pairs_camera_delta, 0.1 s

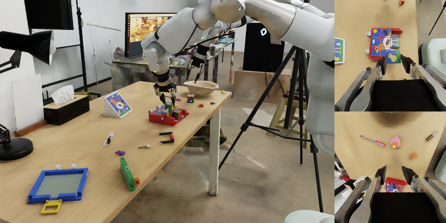R 126 -165 1491, -30 88 36, 85 42 -31, 47. L 8 -35 1239, 17 68 71, 93 12 -34, 38. Camera 484, 0 -94 -33

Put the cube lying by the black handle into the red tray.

R: position x=+0 y=+0 z=+0 rotation rx=+0.0 ry=+0.0 rz=-0.1 grip=+1 | L: position x=+8 y=-1 z=+8 rotation rx=+0.4 ry=+2.9 rz=+0.8 grip=-10
